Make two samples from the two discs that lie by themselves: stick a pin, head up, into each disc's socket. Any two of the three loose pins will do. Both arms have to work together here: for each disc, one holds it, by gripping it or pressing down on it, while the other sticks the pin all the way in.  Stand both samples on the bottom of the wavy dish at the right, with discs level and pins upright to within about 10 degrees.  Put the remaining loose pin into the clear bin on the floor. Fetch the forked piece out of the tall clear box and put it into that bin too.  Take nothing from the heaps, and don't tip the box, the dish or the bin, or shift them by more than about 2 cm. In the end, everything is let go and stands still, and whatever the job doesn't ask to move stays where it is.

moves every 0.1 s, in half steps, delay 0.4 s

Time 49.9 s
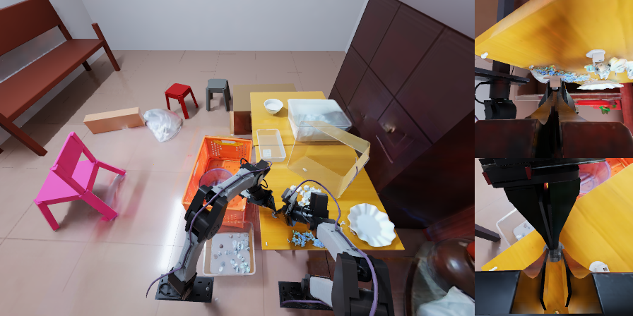C551 R533700331423545545555511583015 L532702333543587476553497585000

L498510498
L500510498
L498510498
L498508498
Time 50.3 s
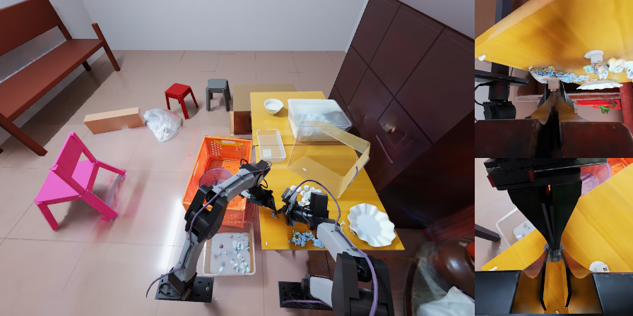C551 R533700331423545545555511583015 L532703333544587477553496585000

L500506498
L500504498
L500504498
L498504498
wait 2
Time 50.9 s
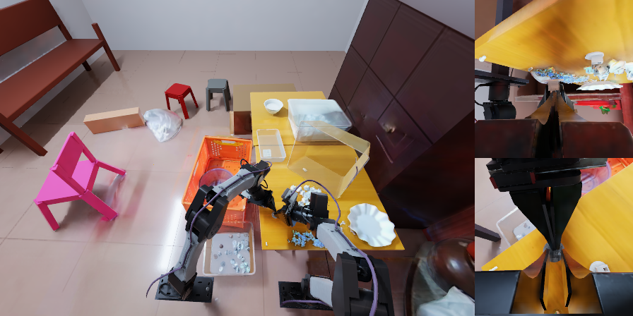C551 R533701330423545545555511583015 L532703333543587477553496585000

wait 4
L496488501
L493474504
L484462503507508507500
L474452503518514511500
R528494498500514500490 L466452505535526520500
R556490493498526500490 L460456502548534525500
R603484483496548499490 L459452500561540528500
R631486471490560500490 L462444495567546527500
R645490460484568503490 L464444485571546526514
R644498456478570504490 L468452482573544526506
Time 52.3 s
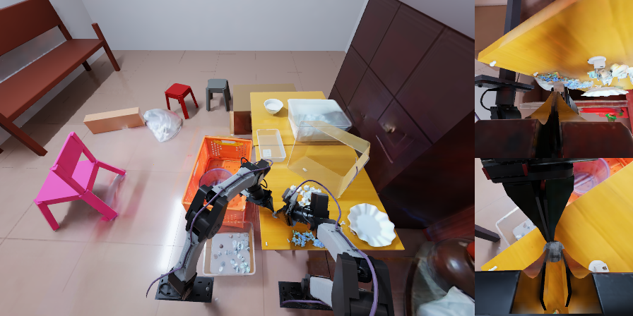C551 R534700331423545546555510583015 L529703333537590478556497583000

R642502455477570507490 L480464471577542525507
R643502459479572506490 L496468468580542521500
R652494467482574504490 L509468463583540516509
R658486476486574501490 L518464466584538511506
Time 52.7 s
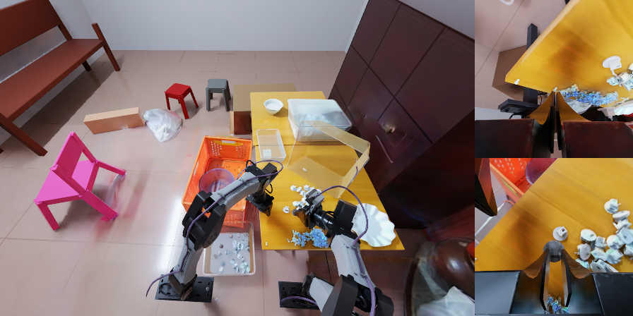C551 R557694330445544571581506559015 L523702330517599497576489565005

R665486481486576501490 L522462469586534509510
R670494482486578501490 L525460471585532507506
R676500485486580501490 L525460474585532505510
R685498487489582496490 L524460479584530503506
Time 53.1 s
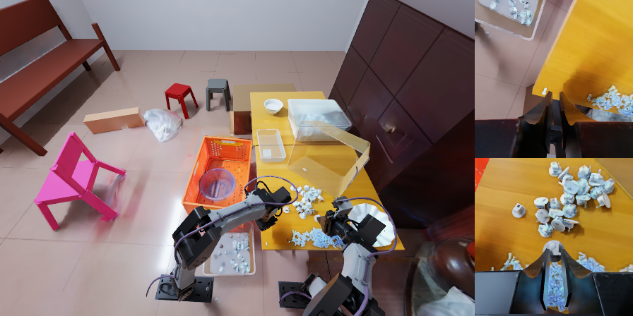C551 R580694324473548584596512524015 L521704317502597523591488540011

R693496487491584494490 L520472498566518501505
R697494486492586491490 L519484514547508499500
R685500485492584489490 L515492532530498496500
R668504484492580489490 L507506535520496498500
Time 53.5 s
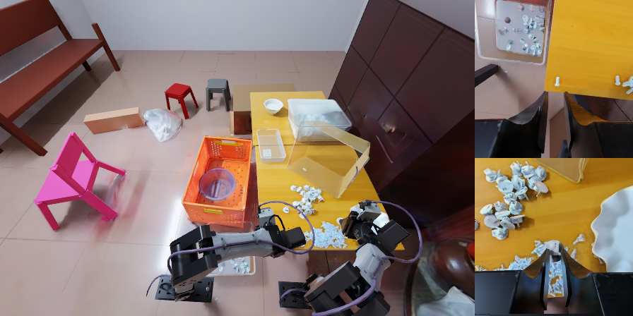C551 R603694322503553585598516487015 L522707304500585553599493511022

R630526486496560489490 L508498527516496497500
R597542486498542490490 L511484524513496493500
R567544488500526490490 L513474524513496491500
R549540490500518490490 L513472522512498489500
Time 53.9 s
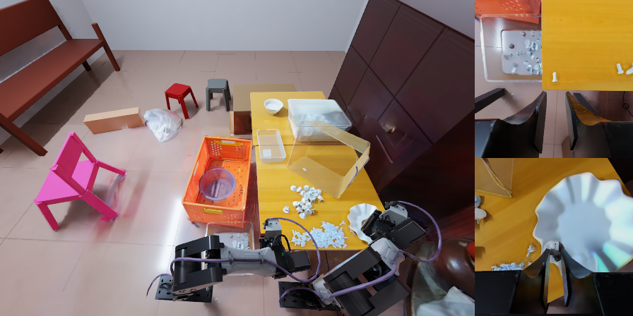C551 R627696321531558575587514452015 L524709302502574567600497501025

R533528491500514492490 L513472522512498489500
R527520491499514494490 L513472522513498491500
R524514489497512495490 L510474518511498492500
R520514488497512496490 L509476513507498494500
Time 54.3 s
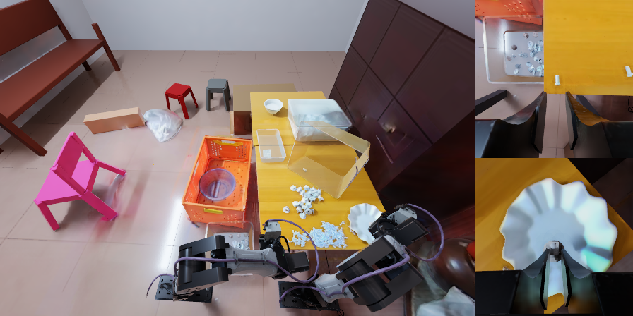C551 R639702321544559568578512439015 L523712302500574568600499501025

R518516488495512497490 L507480507505500493500
R518518488496512499490 L507482503
R514516489496510499490 L508484500
R508512490498506500490 L504490499
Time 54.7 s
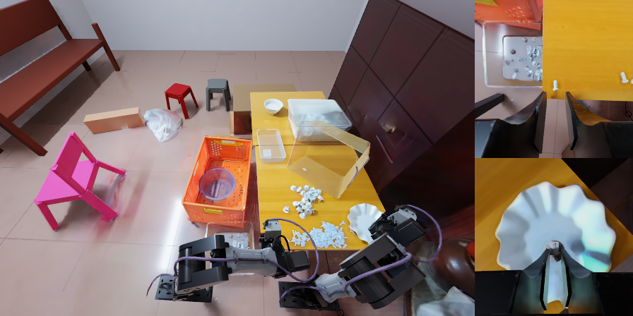C551 R640703321545557569578512439015 L524711304501571570600497502025

R505504493
hold
hold
hold
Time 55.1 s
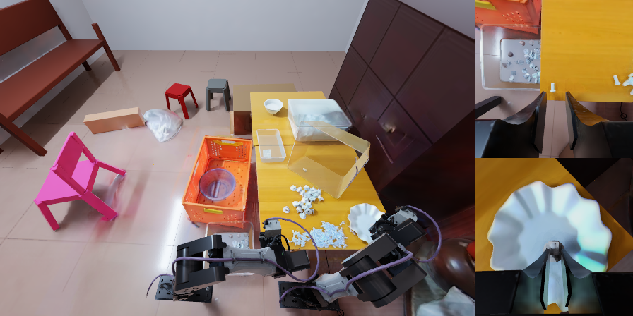C551 R642704320548557566576510436015 L525708305502570572600494502025

hold
hold
hold
R505510505495500495490 L498508500495498507500
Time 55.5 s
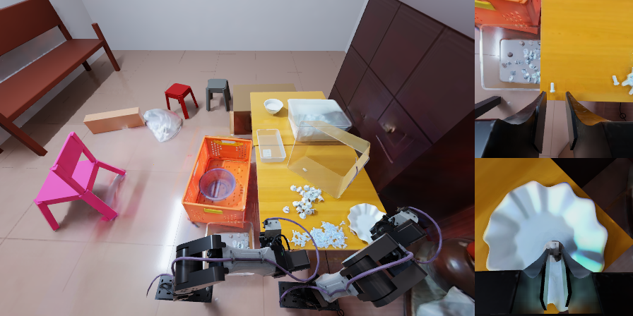C551 R642705319550557565575510435015 L525708305503569572600494502025

R512520510492500489490 L496514503494496511500
R512518510492500489490 L498514502494496511500
R511516512492500489490 L494524499494498511500
R509508514491496487490 L485536497493498514500
R509506514493496485490 L483540495493498514500
R507510513494496489490 L483544495493498514500
R504510511496496491490 L485546495492500512500
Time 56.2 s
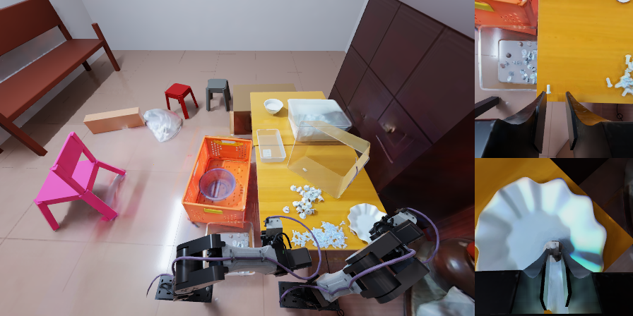C551 R644708319552559563573508432015 L526706306503569572600493503025

R502508510496496493490 L484544493494500511500
R498502511496494493490 L484546493494500511500
R498500511497494495490 L487548495494500511500
R496500509497494495490 L489546494494500509500
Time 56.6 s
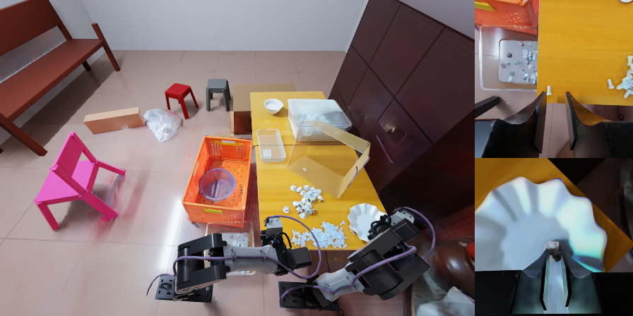C551 R645710320554558561573504432015 L526707306502569572600494503025

R496500509497494495490 L489542494494500509500
R496500509497494495490 L487538495494500509500
R496500509497496496490 L489536494494500509500
R497500505 L487536495494500509500
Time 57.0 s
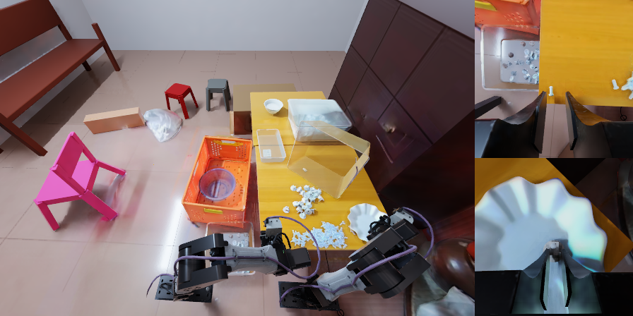C551 R646711320555558561573503432015 L525709306501570572600495503025

L486536493494500509500
L487532495494500509500
L493520495495500507500
L498508498
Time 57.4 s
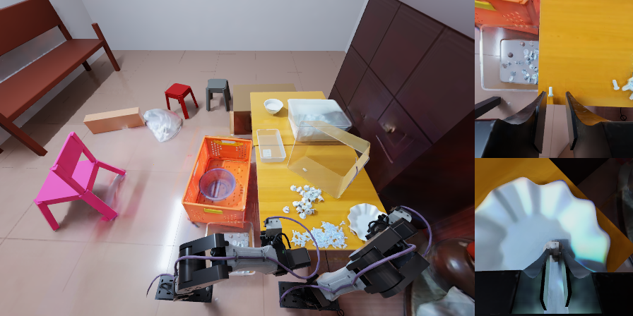C551 R645711321554557561574501433015 L525709306501570572600495503025

hold
hold
R500500500500500500516 L500502498498500500475
R500500500500500500516 L500502498498500500475
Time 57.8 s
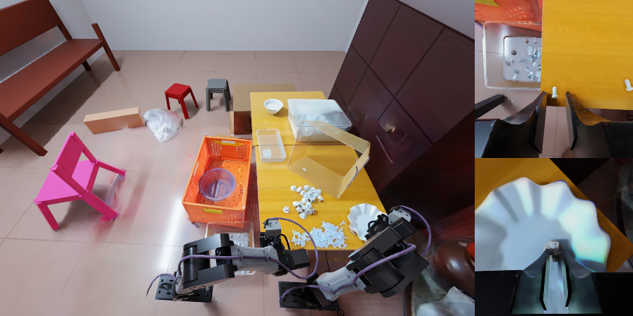C551 R645711321555557561575500433015 L524713306499571570600498503025

R500500500500500500514 L498502498498500502488
L498502498498500502494
L498502498498500502494
L498502498498500502494
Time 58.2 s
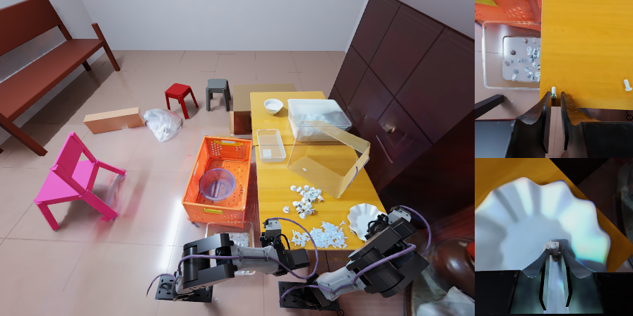C551 R645712321555557561574500433022 L524713306499571570600498503009

L498502498
hold
hold
hold
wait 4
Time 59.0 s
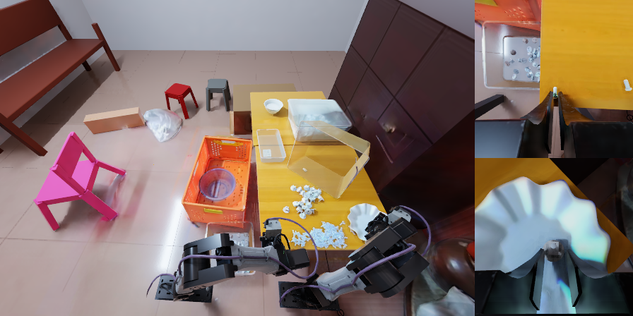C551 R645712321555557561574500433030 L524713306499571570600498503006

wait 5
R498494498 L498486498
R495486495 L498470498
R490474490 L498454498
R487460484 L502438502
R484440481 L511432533498492488494
R485426478 L515430562492486479494
R478428482 L513426605477476468494
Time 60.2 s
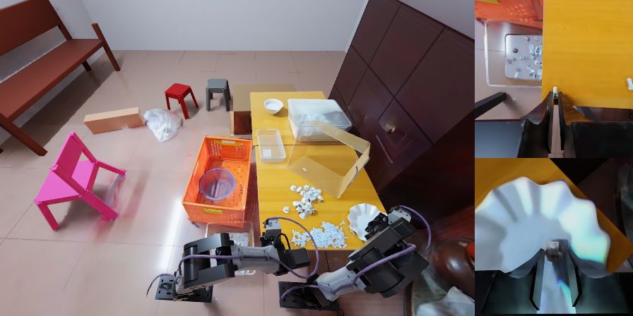C551 R645712321555557561574500433030 L523713305497573568600501503006

R471432490 L517420631467472460494
R447430501499498504500 L522412640462470455494
R425424511498494502500 L527412635460472453494
R387438525500488502500 L528434588455476458494
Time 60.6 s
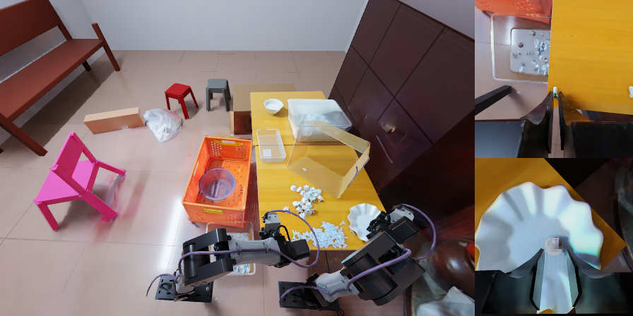C551 R643705319555557561575499433030 L522711310492578562600503509006

R358460527501488504500 L523460544450478463494
R339492521498488509500 L517474503446478464494
R335508513497490513500 L520470490445474462494
R343506511496494511500 L522464487447468460494
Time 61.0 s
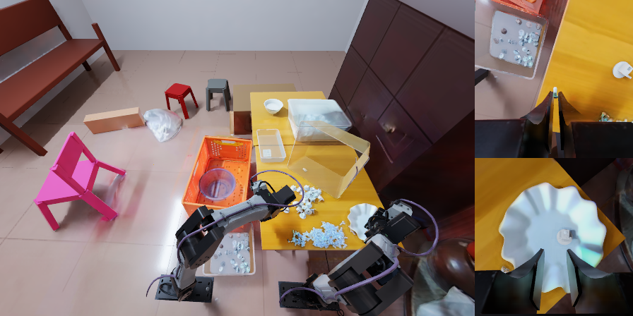C551 R635695321553556564578499437030 L521700335498590544593486533006

R349502510498496509500 L524460495449462459494
R353500511498496509505 L524458495449460459494
R359502508495500507505 L525456495447460460494
R365502507495502507500 L527454494447460460494
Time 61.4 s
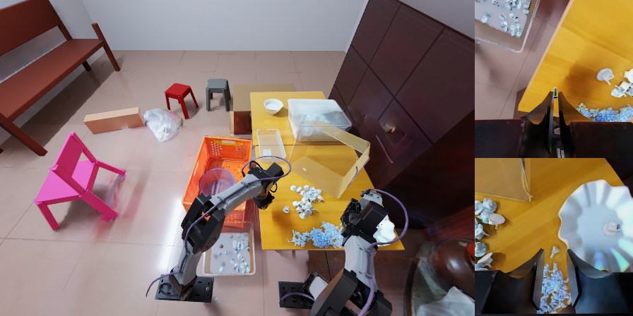C551 R611691328544556571586499448030 L521700339507598520587484547006

R367502507497504505500 L525454495447458460494
R378496511499506504500 L525456495456464464494
R386494519501506504500 L526458497465470470494
R421502524505510503500 L524466495478482480494
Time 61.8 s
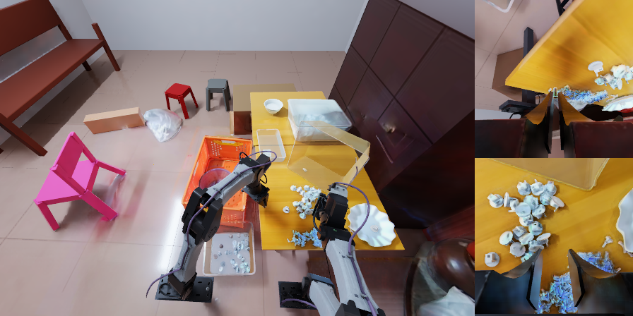C551 R579691335529557577593501464034 L521698340524597493571487569006

R450512524507514503500 L522476496487490488494
R484534524509516502500 L518480496494494493494
R499546525513516502500 L515478501501494494494
R508546521513514502500 L513476505503494493494
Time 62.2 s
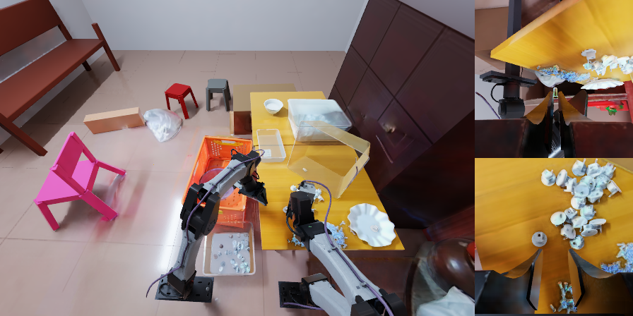C551 R554695338520561577597501474034 L522696339541589478557494582006

R509538514511510502500 L513478505503496495494
R506508517513508503500 L511480506505496495494
R505492515513508503500 L509480504505498495494
R506488511511508502500 L507484503505500497494
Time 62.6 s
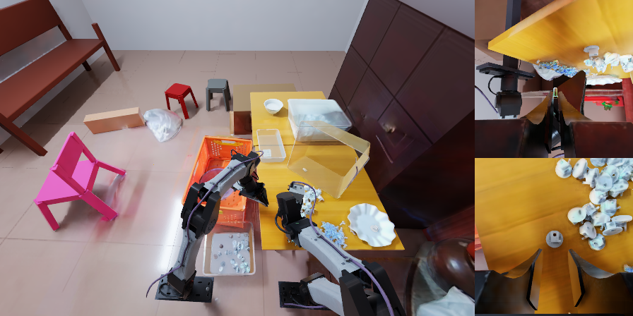C551 R549704340522562575596499472034 L523696338543586474555498583006

R509492504506508501500 L505486503505500497494
R510496500504508501500 L503486505505500497494
R512498498502508500500 L503486505505500497494
R510500498502508500500 L503486504505500497494
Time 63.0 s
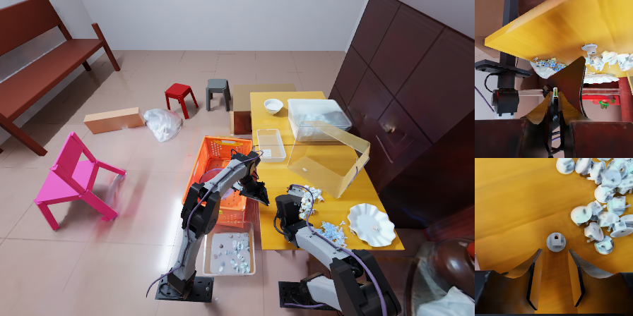C551 R548707341522560577596501471034 L523695338544586474554498584006

R508498498 L503488504505500497494
R506500499 L503490504
R504500499
hold
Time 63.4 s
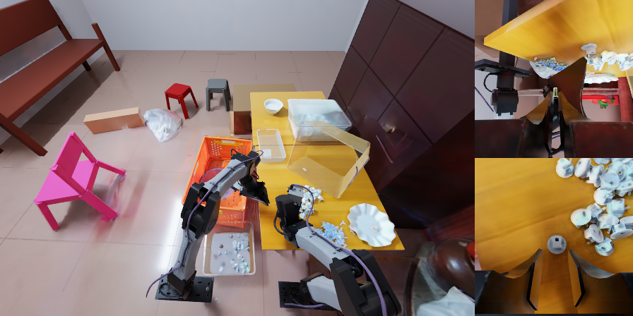C551 R549707342523559578595502470034 L524695338544586474553498585006

L500504500
L500504500
L500504500
L500504498
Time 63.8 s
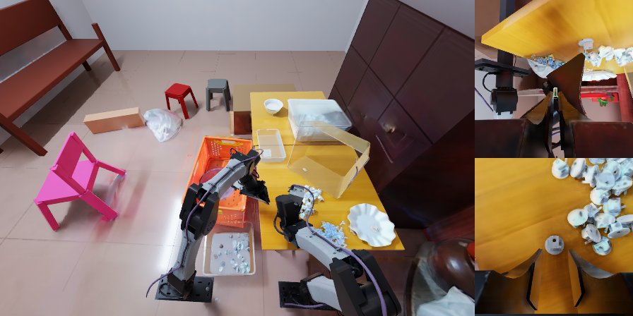C551 R549707342525558577595502468034 L524693339545586476553495585006

L500504498
L500504498
L500504498
L500504498
R501508504 L500504498
R504516509 L500504498
R504518509 L498504498
R506522509 L498504498
R502518510500500502500 L500504498
R500516510 L500504498
R500516508 L500504498
R499516506 L500504498
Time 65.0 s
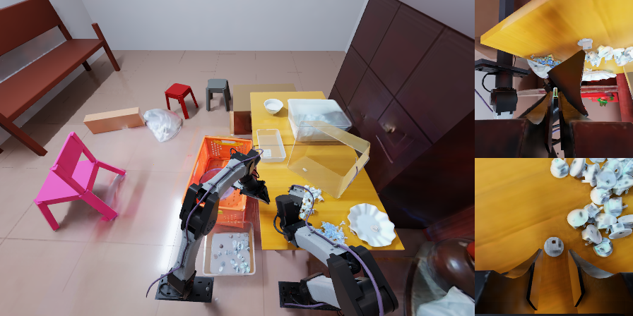C551 R550708342526558577594502467034 L524693339546586477553495585006

R499516506
R497516505
R497510505
R496508503
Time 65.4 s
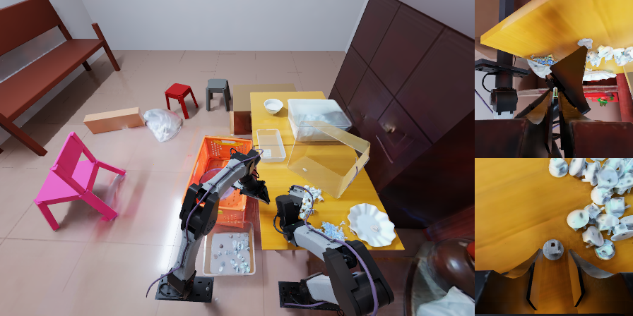C551 R551710343527558577594502466034 L524693339546586477553495585006

R496506503 L498504498
R498506500
R498508500
R498508500
